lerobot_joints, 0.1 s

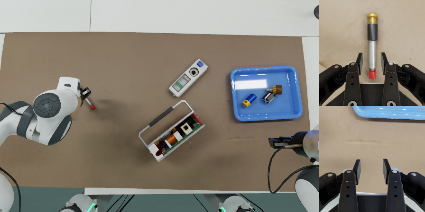R joints 4 -31 -8 -140 -5 109 -5, 388 -439 221, 0 0 -100, 10 -100 0, 38. L joints -20 3 5 -132 19 145 -63, 563 360 67, 21 16 -96, 63 -78 0, 36. Camera 440 -9 867, 11 1 -99, 1 -100 0
{"right_j1.pos": 4.1, "right_j2.pos": -31.2, "right_j3.pos": -7.7, "right_j4.pos": -139.7, "right_j5.pos": -4.9, "right_j6.pos": 108.9, "right_j7.pos": -5.4, "right_grip.pos": 44, "left_j1.pos": -19.5, "left_j2.pos": 2.7, "left_j3.pos": 5.3, "left_j4.pos": -131.5, "left_j5.pos": 19.4, "left_j6.pos": 144.7, "left_j7.pos": -62.8, "left_grip.pos": 41}

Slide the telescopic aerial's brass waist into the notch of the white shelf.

{"right_j1.pos": 4.1, "right_j2.pos": -31.2, "right_j3.pos": -7.7, "right_j4.pos": -139.7, "right_j5.pos": -4.9, "right_j6.pos": 108.9, "right_j7.pos": -5.4, "right_grip.pos": 44, "left_j1.pos": -19.0, "left_j2.pos": 5.5, "left_j3.pos": 5.4, "left_j4.pos": -131.3, "left_j5.pos": 20.1, "left_j6.pos": 147.3, "left_j7.pos": -63.2, "left_grip.pos": 42}
